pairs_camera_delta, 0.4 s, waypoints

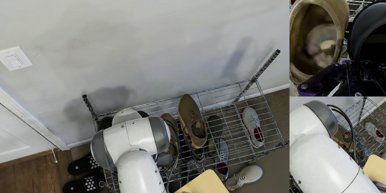R 51 259 1482, 18 30 94, -93 37 6, 7. Camera 1256, 0 -36 -93

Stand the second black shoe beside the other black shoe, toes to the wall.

position x=-7 y=-2 z=+8 rotation rx=+0.5 ry=-1.1 rz=+1.1 grip=-7
